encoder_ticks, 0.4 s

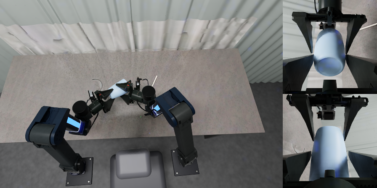R joints 28 122 42 73 -36 97, 365 52 216, 44 89 -11, 25 0 97, 82. L joints -9 107 19 78 38 -94, 341 85 220, 65 -74 -17, -26 -1 -97, 65. Camera 26 -46 994, 37 -3 -93, -8 -100 0
2362,3433,2524,2875,1642,3152,82,1940,3265,2266,2941,2480,978,65

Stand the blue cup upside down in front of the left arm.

2344,3423,2499,2881,1623,3151,84,1943,3267,2268,2941,2498,980,48
